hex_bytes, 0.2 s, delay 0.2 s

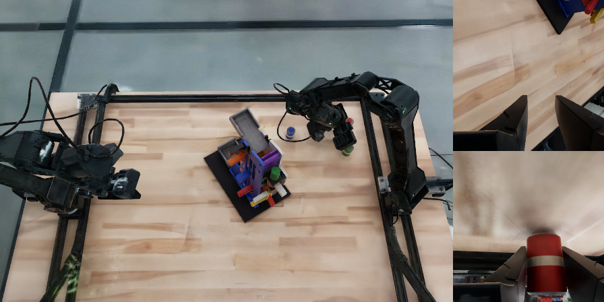R 370 1019 575, 70 70 15, -21 0 98, 25. L -227 819 274, 59 80 -9, 78 -59 -20, 22. Camera 1041, -1 90 43, 100 1 0

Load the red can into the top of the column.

81983A6AB7D591484FFFF800800800800800800BE5
